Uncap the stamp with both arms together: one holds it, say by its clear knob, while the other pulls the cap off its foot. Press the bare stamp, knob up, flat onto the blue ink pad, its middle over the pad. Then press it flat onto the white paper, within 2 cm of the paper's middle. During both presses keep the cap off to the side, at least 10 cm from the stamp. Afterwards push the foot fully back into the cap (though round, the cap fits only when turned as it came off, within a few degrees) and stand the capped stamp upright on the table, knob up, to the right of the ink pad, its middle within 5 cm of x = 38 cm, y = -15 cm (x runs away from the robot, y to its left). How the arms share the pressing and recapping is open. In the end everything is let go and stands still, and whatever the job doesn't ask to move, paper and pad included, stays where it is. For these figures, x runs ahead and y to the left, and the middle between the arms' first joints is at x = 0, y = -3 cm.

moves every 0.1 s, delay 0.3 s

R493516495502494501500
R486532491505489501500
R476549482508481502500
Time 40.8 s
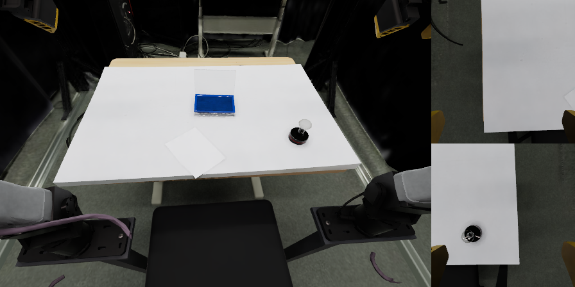C554 R592545348495590543600503506094 L421544338499589546600498505094

R468554477511476503500
R462558474511472504500
R460561475511470505500
R461562475511469505500
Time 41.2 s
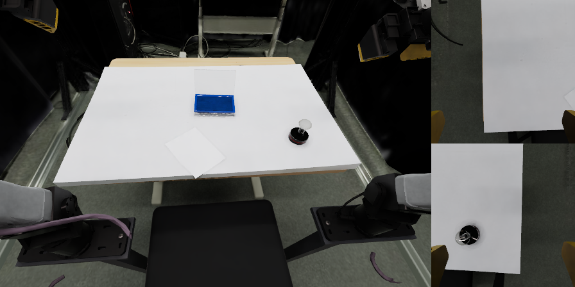C554 R589559346490588547599502516094 L421544338499589546600498505094

R460561475511469505500
R465548479510473504500
R470537483508477504500
R480517491506485504500
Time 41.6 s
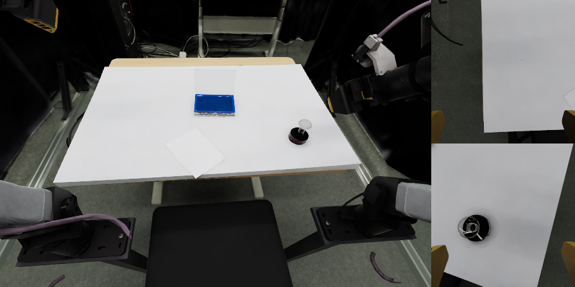C554 R580582338474582551590502543094 L421544338499589546600498505094

R486504495504490503500
R491496499504494502500
R493495500504496502500
R494495500503497502500
